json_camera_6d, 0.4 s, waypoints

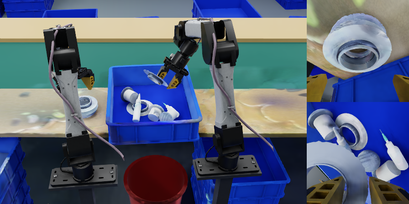R 44 -71 1339, -53 80 28, 85 51 16, 31. L -281 -33 1354, 29 84 46, 52 -55 66, 89. Camera 857, 0 -81 -59
{"right": {"position": [0.044, -0.071, 1.339], "rotation": [0.018, -0.320, 0.947, 0.846, 0.510, 0.156], "gripper": 0.031}, "left": {"position": [-0.281, -0.033, 1.354], "rotation": [-0.805, -0.046, 0.592, 0.517, -0.545, 0.660], "gripper": 0.089}}

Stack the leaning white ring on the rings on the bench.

{"right": {"position": [0.016, -0.135, 1.277], "rotation": [0.059, -0.126, 0.990, 0.485, 0.871, 0.082], "gripper": 0.028}, "left": {"position": [-0.221, -0.101, 1.305], "rotation": [-0.670, -0.400, 0.626, 0.580, -0.808, 0.103], "gripper": 0.090}}
